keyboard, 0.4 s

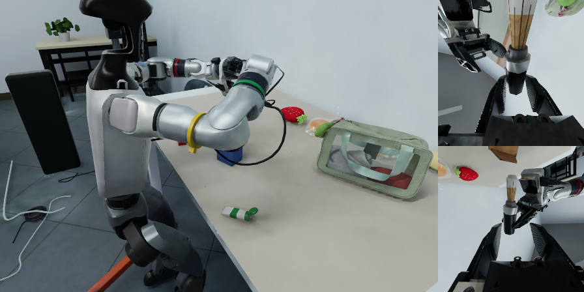R 86 185 726, 0 25 97, -97 -24 6, 49. L 100 182 775, 74 -21 -64, 66 41 63, 30. Camera 483, 0 50 86, 100 0 0

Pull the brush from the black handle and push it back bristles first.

R> d2 f10 i1 q1 L> a3 f3 s4 i5 l1 x30
